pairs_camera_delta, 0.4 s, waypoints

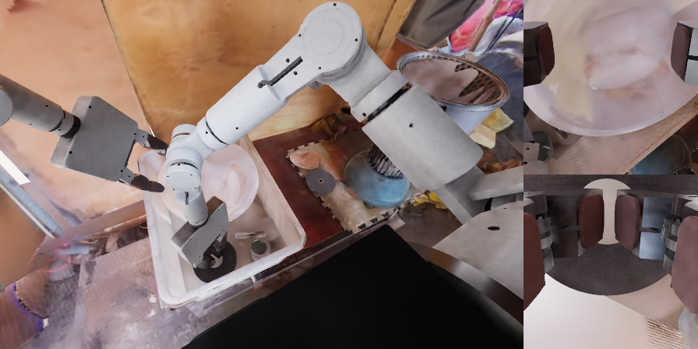R -163 282 771, -3 62 79, 60 -62 51, 21. L -304 -13 699, 22 28 93, 23 -94 23, 101. Base. Head -29 48. Camera 896, 0 -67 -75

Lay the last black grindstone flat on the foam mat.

R: position x=+0 y=+4 z=+3 rotation rx=-0.3 ry=+0.3 rz=+0.5 grip=-1 | L: position x=+0 y=+0 z=+0 rotation rx=+0.6 ry=-0.3 rz=-0.2 grip=-1 | base forward=+0 left=+0 turn_left=+0.0 | head pan=+0.1 tilt=+0.1
